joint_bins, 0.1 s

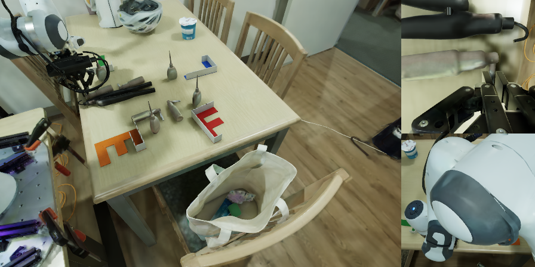R joints 39 33 11 -134 -29 162 -10, 279 386 17, 0 -6 -100, -100 3 0, 11. Camera 353 -426 584, 31 54 -78, 87 -50 0

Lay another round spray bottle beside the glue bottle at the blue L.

128 128 128 128 128 128 128 0
